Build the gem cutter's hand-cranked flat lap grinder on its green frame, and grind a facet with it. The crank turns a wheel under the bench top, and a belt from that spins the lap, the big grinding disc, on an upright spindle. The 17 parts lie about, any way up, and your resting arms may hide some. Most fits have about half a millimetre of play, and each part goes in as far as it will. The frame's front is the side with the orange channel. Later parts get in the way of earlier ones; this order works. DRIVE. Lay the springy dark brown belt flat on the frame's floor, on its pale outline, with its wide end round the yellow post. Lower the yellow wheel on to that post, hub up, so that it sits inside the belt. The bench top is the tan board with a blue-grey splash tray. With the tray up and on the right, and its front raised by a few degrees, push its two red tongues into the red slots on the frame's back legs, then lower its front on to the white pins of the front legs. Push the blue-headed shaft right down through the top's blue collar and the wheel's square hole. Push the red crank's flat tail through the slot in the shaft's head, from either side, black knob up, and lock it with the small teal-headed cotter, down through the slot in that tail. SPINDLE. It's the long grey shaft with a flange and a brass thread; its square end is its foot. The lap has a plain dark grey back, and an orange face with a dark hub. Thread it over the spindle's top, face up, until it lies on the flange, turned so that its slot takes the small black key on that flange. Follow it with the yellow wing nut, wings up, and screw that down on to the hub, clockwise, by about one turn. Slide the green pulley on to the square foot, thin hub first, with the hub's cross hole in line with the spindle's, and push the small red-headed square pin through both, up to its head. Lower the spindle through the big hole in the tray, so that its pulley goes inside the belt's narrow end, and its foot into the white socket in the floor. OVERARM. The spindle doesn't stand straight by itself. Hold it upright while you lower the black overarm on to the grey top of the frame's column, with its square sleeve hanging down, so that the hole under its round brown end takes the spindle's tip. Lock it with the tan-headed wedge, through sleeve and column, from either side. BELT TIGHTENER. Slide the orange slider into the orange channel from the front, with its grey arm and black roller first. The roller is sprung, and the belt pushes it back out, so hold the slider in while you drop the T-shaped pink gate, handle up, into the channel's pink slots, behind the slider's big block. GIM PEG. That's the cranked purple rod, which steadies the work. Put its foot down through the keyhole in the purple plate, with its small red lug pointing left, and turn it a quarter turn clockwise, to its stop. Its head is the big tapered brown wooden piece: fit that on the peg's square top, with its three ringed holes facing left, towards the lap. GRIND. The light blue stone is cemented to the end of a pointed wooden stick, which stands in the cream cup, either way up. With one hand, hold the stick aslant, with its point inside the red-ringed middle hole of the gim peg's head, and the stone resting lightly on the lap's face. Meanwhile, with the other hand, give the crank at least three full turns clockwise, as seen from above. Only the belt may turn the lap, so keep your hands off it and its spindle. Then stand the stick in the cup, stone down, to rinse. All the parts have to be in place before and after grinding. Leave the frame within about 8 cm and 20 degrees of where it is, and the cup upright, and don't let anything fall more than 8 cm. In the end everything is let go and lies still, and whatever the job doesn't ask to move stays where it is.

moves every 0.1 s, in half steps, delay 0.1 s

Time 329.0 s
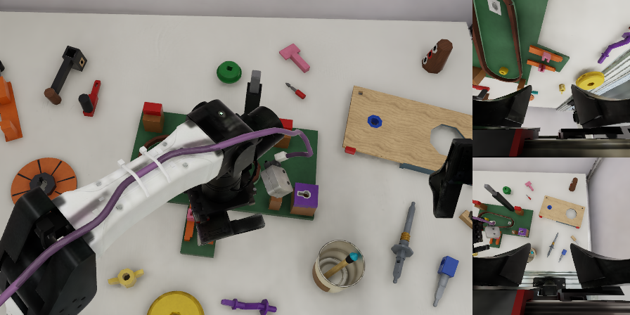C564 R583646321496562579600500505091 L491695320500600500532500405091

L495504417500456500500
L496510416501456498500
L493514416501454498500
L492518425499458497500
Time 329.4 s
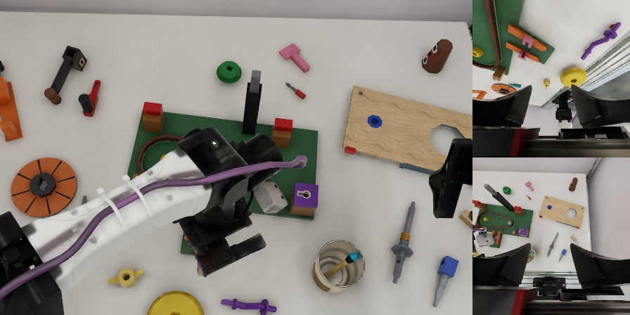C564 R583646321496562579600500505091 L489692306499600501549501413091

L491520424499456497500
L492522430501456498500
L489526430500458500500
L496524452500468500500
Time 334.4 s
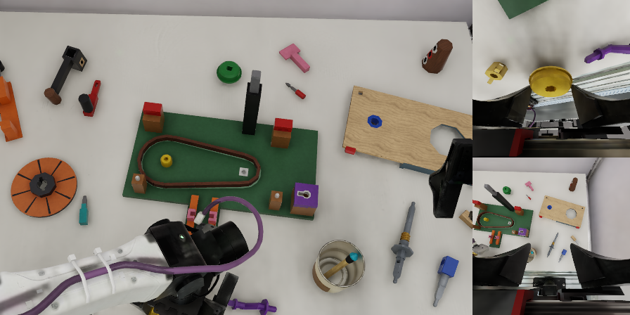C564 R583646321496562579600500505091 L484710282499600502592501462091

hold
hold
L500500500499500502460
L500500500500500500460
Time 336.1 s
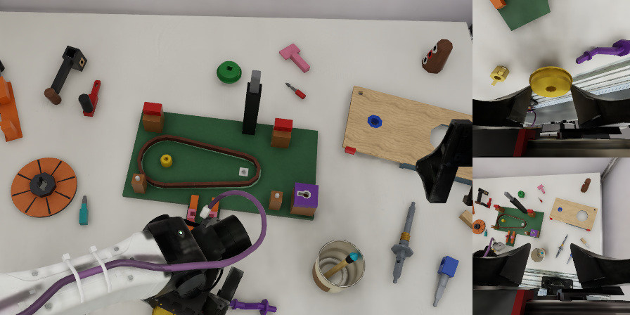C564 R575642324482562576598515511091 L488707284505600505591497458088

R416466482479482556500 L587424561539536449490
R414464481478480555500 L592420564541536446490
R418466479475482555500 L595414566544538445490
R419466477473480554500 L597408567547536445490
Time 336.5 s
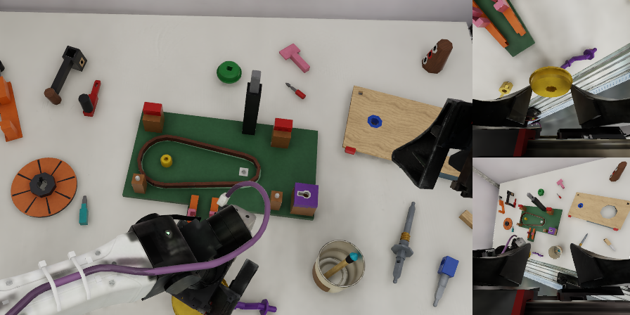C564 R563638325460562568590541516091 L496702291526595517582488444088

R421466474472480553461 L595402566549536444490
R422462472470480552461 L595398563551536445490
R426462470468480551471 L591392561553534446490
R427460468468480551500 L588390559554534447490
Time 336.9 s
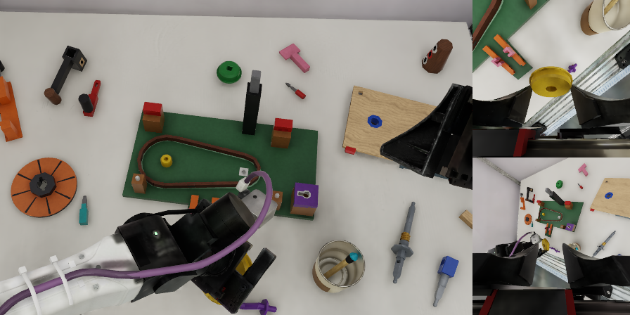C564 R553635324442558557577562516054 L505695299546584529571485431088

R431462466466480552500 L580386556556532448490
R434462466464480550500 L575384553558532450490
R436462467464480550500 L570378549559530451490
R438464466463480548500 L570370547562528450490
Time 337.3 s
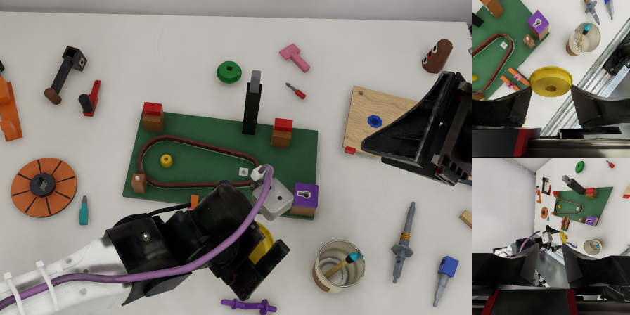C564 R546632322428552546563577511054 L512689305560571537562489422088

R436474469463480548500 L565362543564528451490
R434484473464478546500 L560356543567526451490
R450490481472482534500 L554350538568524449490
R466492487482488524500 L549344535569522450490
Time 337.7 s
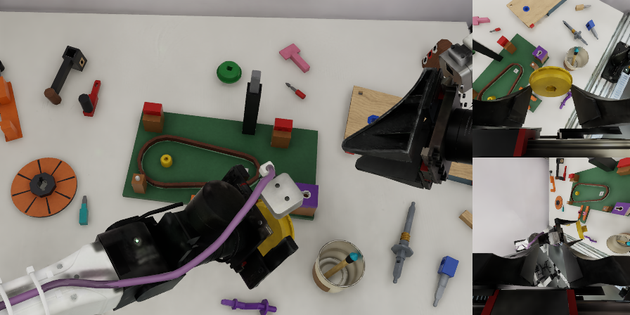C564 R536630319415542531545589500054 L519679311574551544551500414088

R482486491490492515500 L540340529569520450490
R489490491495494511500 L532358521558516457490
R491494489494494508500 L525356517559514458490
R492496490496494507500 L520352513562512457490
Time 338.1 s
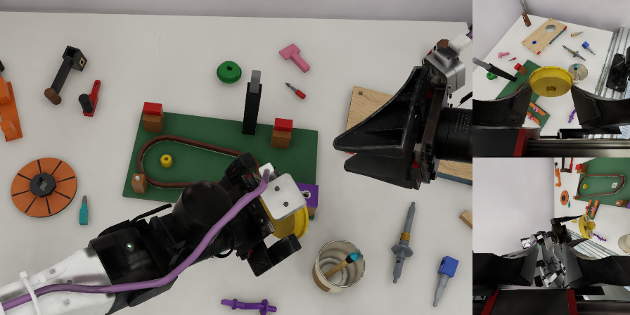C564 R535629319413539529541591499053 L523670315582532548547512412088

R494498491497496505500 L514342512567512453490
R496498492 L507332507573510452490
R498500496 L505350503559508458490
R499498497 L500346500559508458490
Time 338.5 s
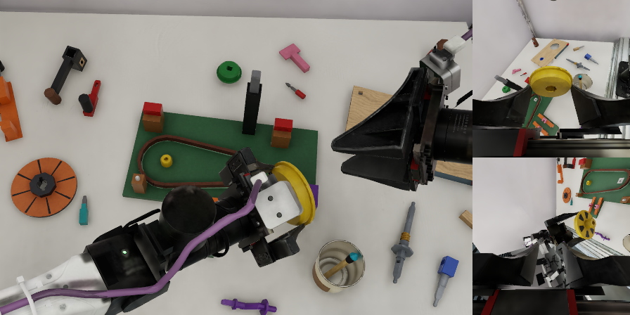C564 R534629318411538527539592497053 L524661318586513550546525415088

L498366496549506463490
L490370493551506464490
L485372490552504465490
L482370488553504463490
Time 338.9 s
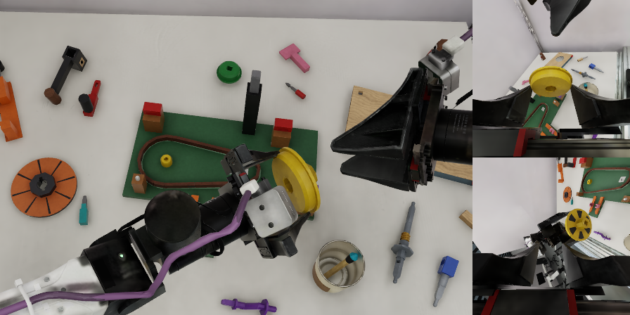C564 R534628318411538527538592497053 L525655319587501550547532418088

L483378486547504466490
L481382485544504467490
L479388484542502470490
L479394481539502471490
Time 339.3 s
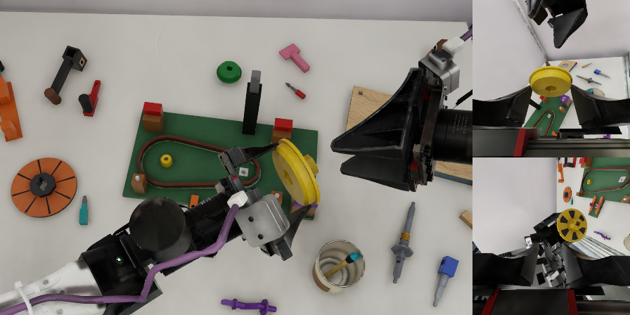C564 R534628318411538527538592497053 L524650320587489549549539422088

L479396481539502471490
L477398480538502472490
L477400480538502472490
L477404480535502473490
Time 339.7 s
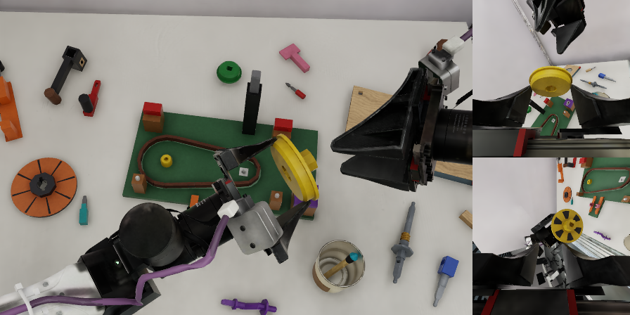C564 R534628318411538527538592497053 L523646320586480548551544426088

L479408481531502475490
L481414482527502477490
L482420483523502479490
L482424483522502481490
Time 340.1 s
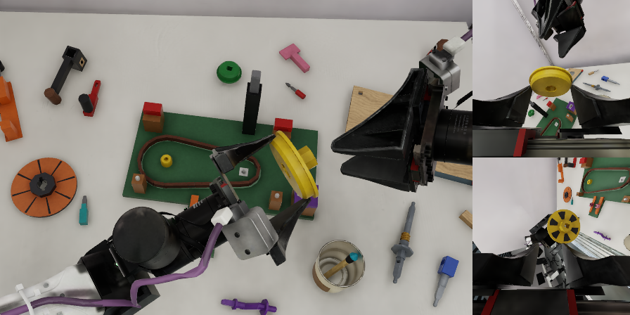C564 R534628318411537527538592498053 L523644320585476547553546428088

L482428483521502483490
L482428483521502483490
L484434484518502483490
L489448488514502486490
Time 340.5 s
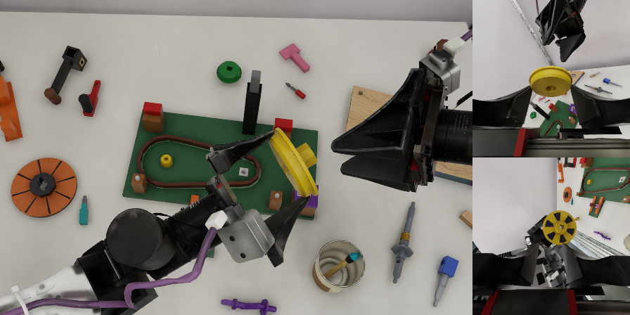C564 R534628318411537527538592498053 L521639318584470545554547431088

L496472495508502491490
L503492499
L503504502
L505510503
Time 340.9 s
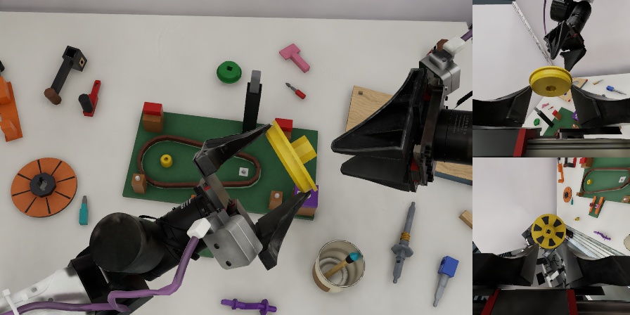C564 R534628318411537527538592498053 L521634317583463543556548433088

L505512503
L505512503
L505510503
L504510505
L504510505
L503508502
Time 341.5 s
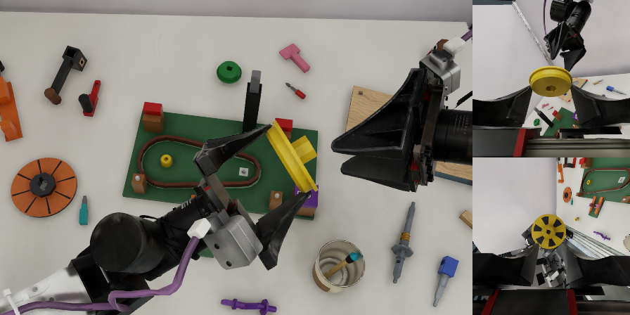C564 R534628318411538527539592498053 L521634318583463543556548432088

L502506501
hold
hold
R496506499484502502500 L501504498508494510490
R493510500471504504500 L499506497517490521490
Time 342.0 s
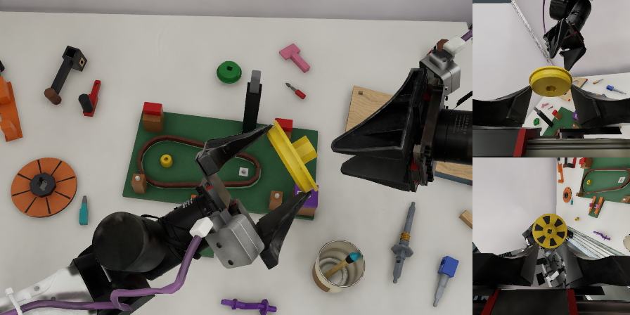C564 R534628318411538527539592498053 L521635318583464543556548433088

R490518501457504507500 L498510496526486529490
R489524502447506508500 L494508498533484534490
R486528503442506507500 L491498496535484533490
R484526499447506508500 L487490494536484529490
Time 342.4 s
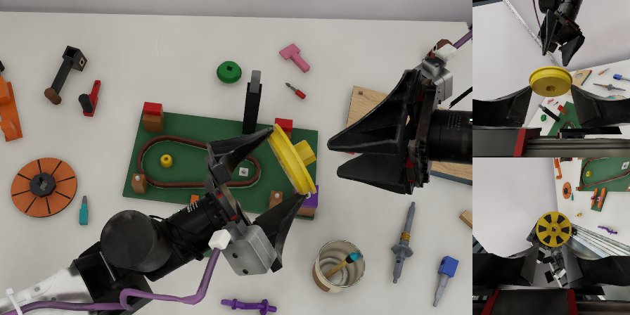C564 R533631318411540523536591480053 L521639319586473544550564441088

R485520497454504508500 L486484493532486524490
R491514496468504505500 L486482493534486525490
R495512497476502503500 L486482493535486526490
R495512497482500502500 L486484493539486531490
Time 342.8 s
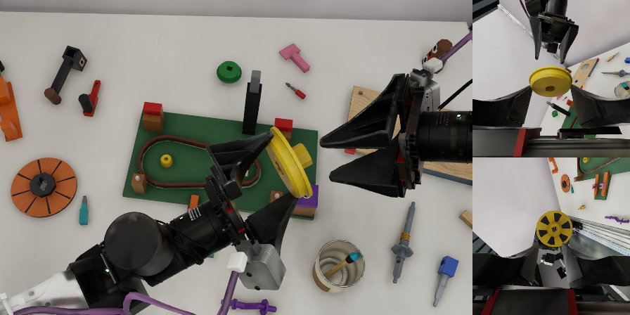C564 R531632318411541520533589468053 L520641319587478544544576452088

R497512498484498502500 L485482490541486532490
R497512498484498502500 L485482490543488533490
R497512498487498501500 L483480489544488532490
R497510498489498502500 L487476491533492522490
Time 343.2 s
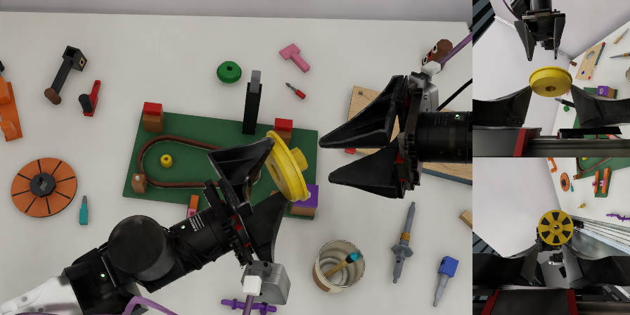C564 R531633318411542519533587463053 L518642319588487545529591469088

R498504496493498503500 L488474492523494513490
R498500496 L493474493514496504490
L493472493510498499490
L493468493509498497490
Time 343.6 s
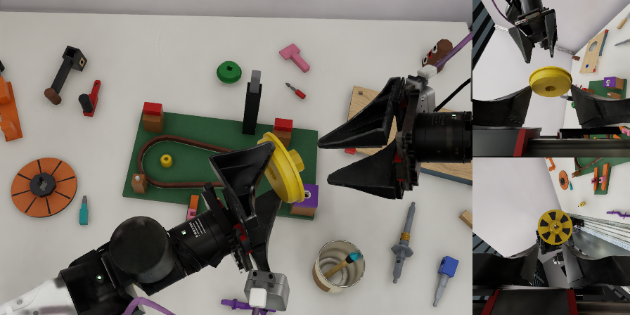C564 R531633318411542517533586461053 L517643319588490546523595476088

L493466493508498496490
L493468493506498494490
L496474495503498495490
L498482499
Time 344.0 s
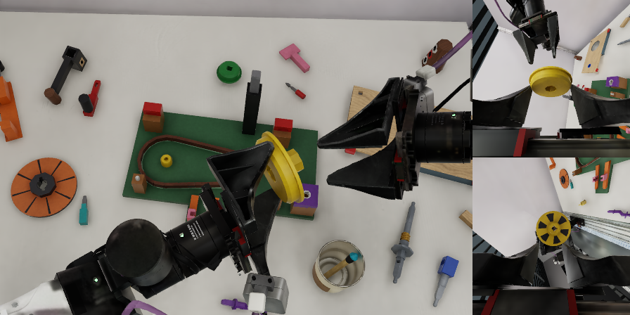C564 R531633317410541517532586461053 L517640318588488546524595479088

L501494503
hold
L502506501
L502506501
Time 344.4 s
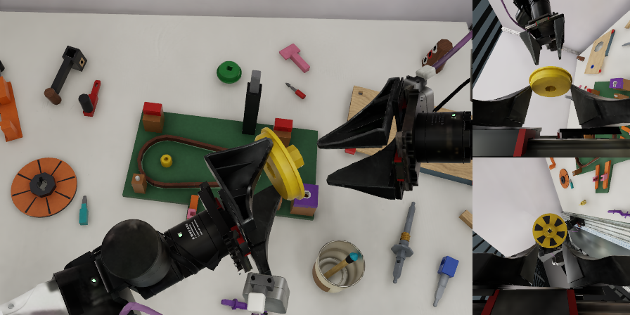C564 R531633317410541517532586461053 L517638318588487546525595480088

L502506501
L502504501
L502504501
L502504501
L502504501
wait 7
R485508504
R473514508
R467518509
R471512514506502499500
R478506519508504498500
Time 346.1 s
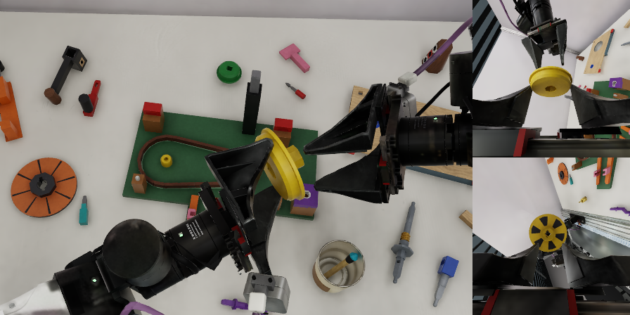C564 R526636317410541513533585459053 L517638318588487546525595480088

R481504518509506497500
R489502517508506498500
R490504515507506497500
R490504515507506497500
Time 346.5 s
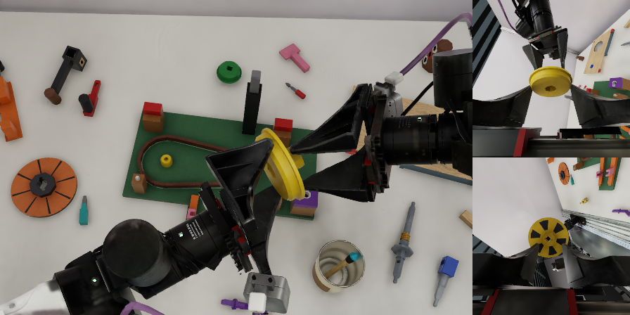C564 R523637318410541513533585459053 L517638318588487546525595480088

R487504516507506497500
R486506514507506497500
R490504515507506497500
R496502514507506497500
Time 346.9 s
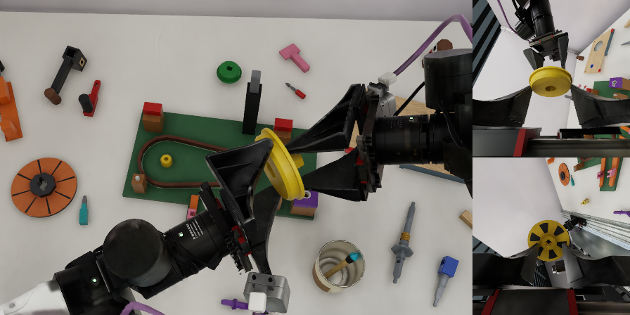C564 R521638319410541514533585459053 L517639318587487547524595480088

R496498509507504497500
R497498508507504497500
R498498506507502497500
R498498506506502499500
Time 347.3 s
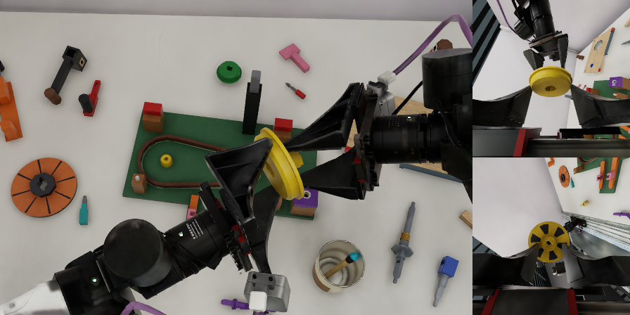C564 R521638319410541514533585460053 L516639318587488547524595480088

R499498504 L501498498
R499498504 L502498497
hold
hold
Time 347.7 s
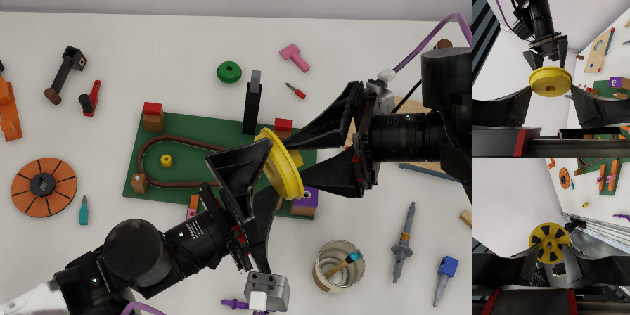C564 R521638320410541516533586461053 L516639318587488547524595480088

hold
hold
hold
R503500499500500500460
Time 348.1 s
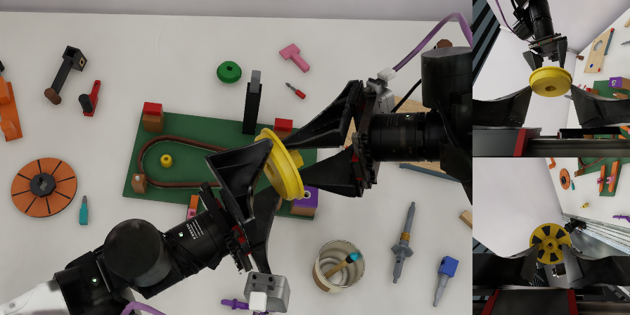C564 R521638320410541516533586461053 L517639318587488547524595480088

R503500499500502500460
R503500499500502500460
R501500498500500500473
R501500498500500500473
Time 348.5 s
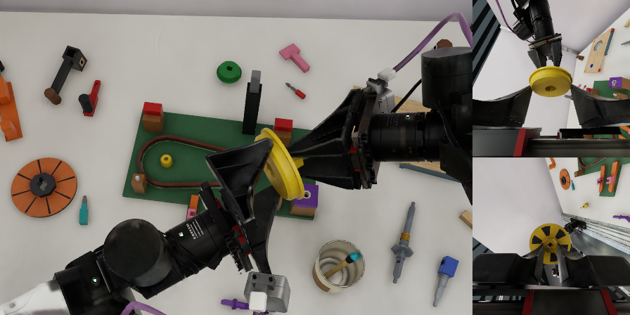C564 R521638320410541516533586461028 L517639318587487547524595480088

R501500498500500500473
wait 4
L498498499500502500514
L498498499500502500505
L498498499500500500505
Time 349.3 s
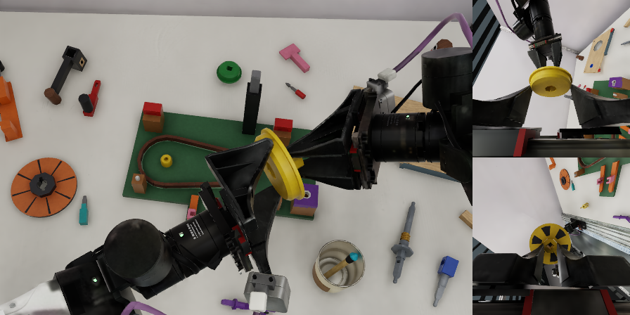C564 R521638320410541516533586461028 L517639318588487546524595480090

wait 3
L496500499
L492500497
L494500498
L494500498
L494500498
L494500498
L494500498
L494500498
L494502498
L494502501
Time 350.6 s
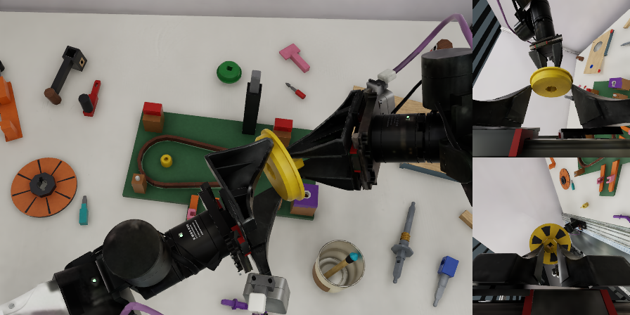C564 R521638320410541516532586461028 L517638317588487546525595480091

L494504501
L496504502
L496504502
L498504503
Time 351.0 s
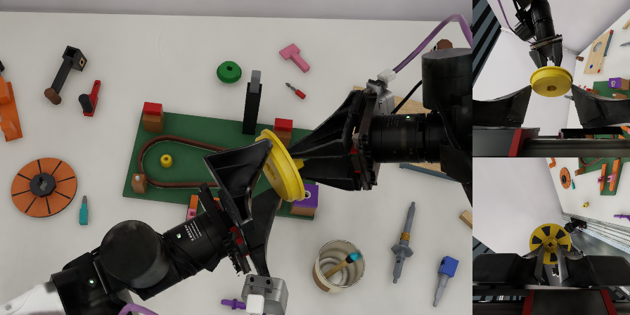C564 R521638320410541516532586461028 L516638317588487546524595479091

L499504502
hold
hold
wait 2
R492514519512496489490 L480506494
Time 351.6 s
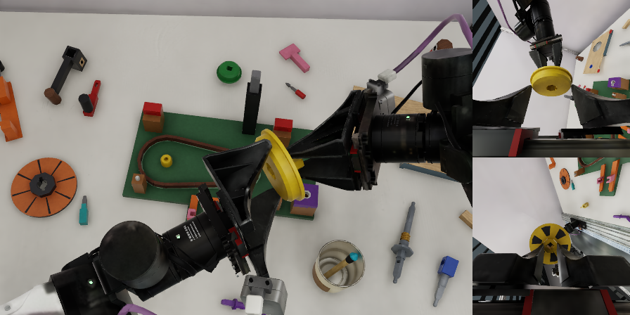C564 R521638320410541516532586461028 L516638317588487546524595479091

R486528539523492479490 L460508485
R472546556534488470490 L438508473
R461558565540484469490 L433508467
R468546548530486477490 L456522480498500506500
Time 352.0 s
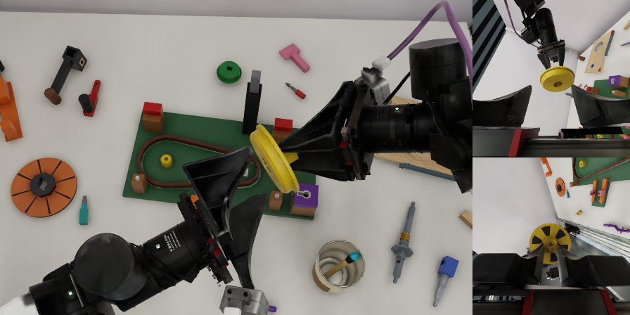C564 R519645325415550517544585471028 L508635313587481546530594482091

R466540552536486478490 L458540491489492524500
R463532559542484480490 L456554502478486540500
R464520550539486485490 L464558507477486542500
R455528557540484483490 L460558509477484545500
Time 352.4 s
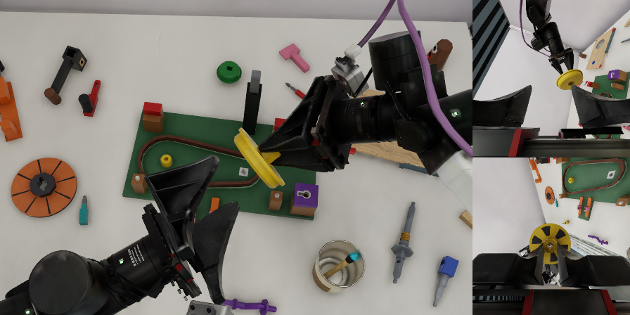C564 R515652330421558518556581483028 L501635310586485548527594481091

R454536561541484479490 L463568516478480548500
R459524554537486484490 L473574518479484546500
R451530559540484483490 L468586519479482549500
R448536559541484482490 L463590519481480550500
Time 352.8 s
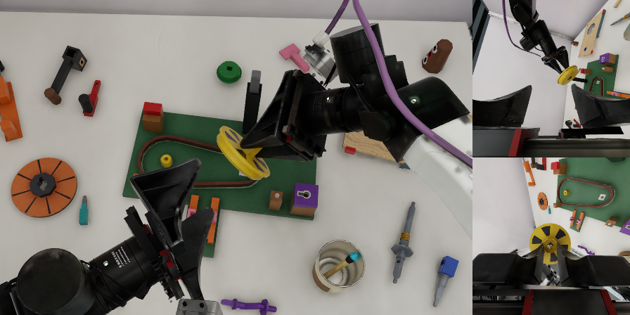C564 R510660336427566520567575499028 L494641311583504555513596474091

R454522554538486487490 L467572517484482542500
R449528555539484485490 L463578516486482543500
R448532557540484483490 L460584517484482545500
R453522553538486487490 L464574514488484540500
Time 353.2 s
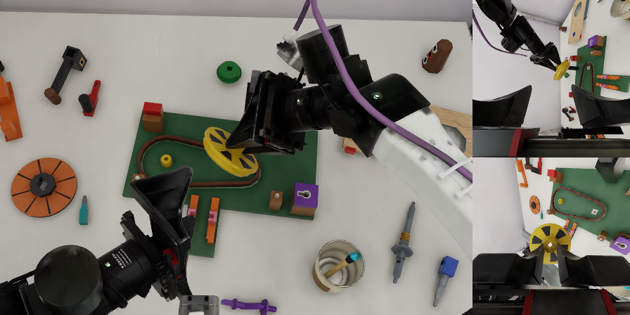C564 R505668342433571524574566513028 L489650312577520561500595468091

R446526553539484485490 L461586515487484544500
R444530552540484483490 L459596514486482546500
R447522551538486487490 L461598512486484546500
R442526550539484485490 L457614510484484549500
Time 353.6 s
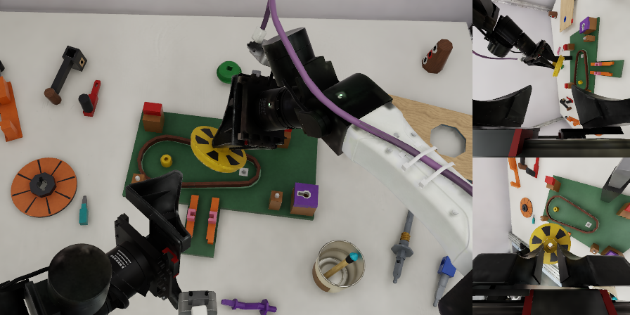C564 R500674346438574527579556526028 L485656313570530565491593466091

R442528548537484484490 L453626509484484552500
R443524549538484487490 L452624507484486552500
R440526547538484487490 L448624506484486552500
R442528543536484486490 L446620502486486550500
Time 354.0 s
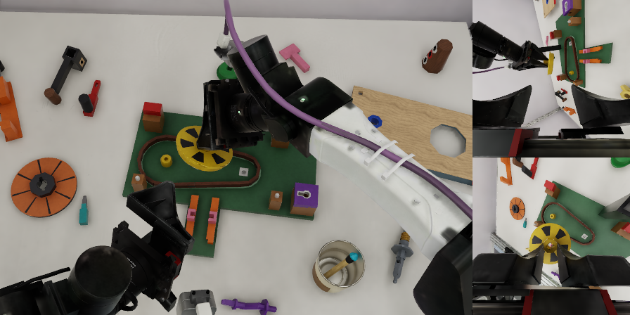C564 R495681349444577531581543539028 L480668314559544568479589460091

R441526545538486487490 L444620501487486552500
R438526543538486487490 L439620498487486552500
R437526540538486487490 L437618497487488552500
R437524540538486487490 L434616494488488550500
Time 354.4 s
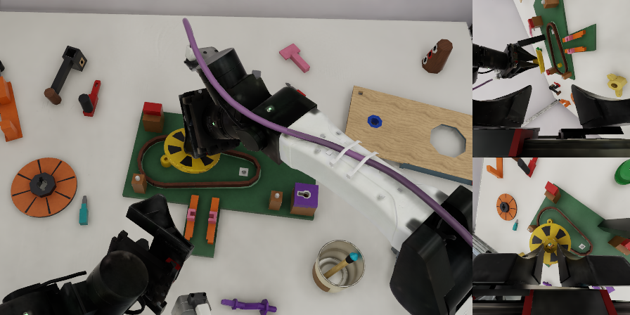C564 R489689352450579536581529550028 L474681314547556569467583455091

R449510536532490492490 L446590495489492541500
R448516535533488491490 L460562495493494532500
R446518534534488489490 L475532498496496521500
R442522533534488489490 L479524498495498518500
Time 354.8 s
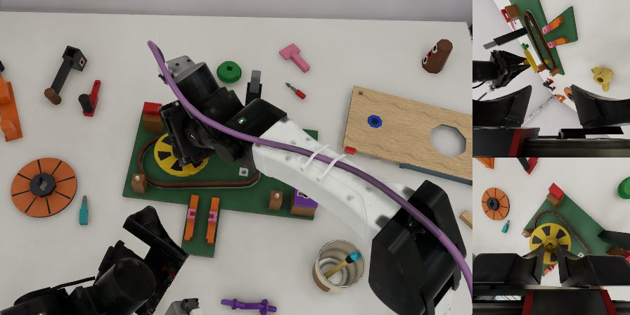C564 R484695354455579540580515559028 L469691313537563569459577452091

R449516526527490492490 L482524498493498517500
R461516522521494497490 L483526496493500517500
R471508526518498502490 L483524496494500516500
R474504528517500507490 L486516496497500512500
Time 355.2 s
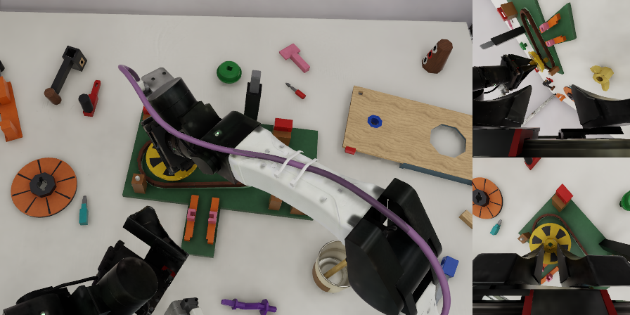C564 R479700355459579545576504565028 L468692313534565568456575451091

R474510524514500507490 L491510496497500508500
R476520518511500505490 L494508498
R478528512509500504490 L497506498
R481534507508500503490
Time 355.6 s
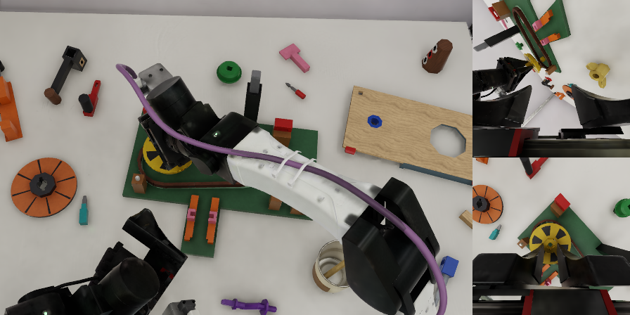C564 R478700358457577548576502565028 L466693313531567568453573450091

R482538505506500502490
R483532503506498502490
R482524505506500502490
R485518504
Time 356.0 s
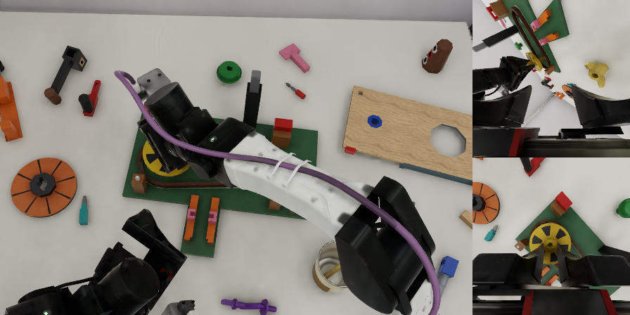C564 R478703358458577548576500565028 L466694313531567567453572450091

R485514504
R485512504
R485512504 L503498499
R486512503 L502498501
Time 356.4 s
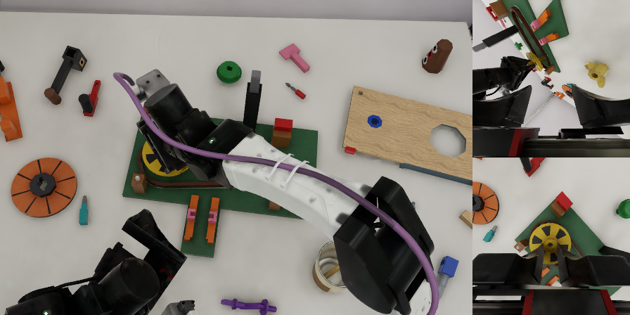C564 R477703358458576550576500565028 L466694313531567567453572450091

R492510502 L502498501
R496506502 L502498501
hold
R501496503 L503498499
